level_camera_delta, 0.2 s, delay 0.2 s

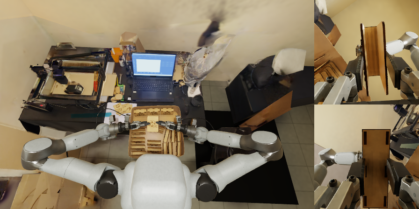R 18 909 259, -97 -10 21, 1 88 47, 29. L -38 912 254, 99 -8 12, -2 -88 -47, 29. Camera 1158, 2 92 39, 100 -2 0

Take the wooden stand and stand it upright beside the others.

R499500499500500500493 L501500498500500500491
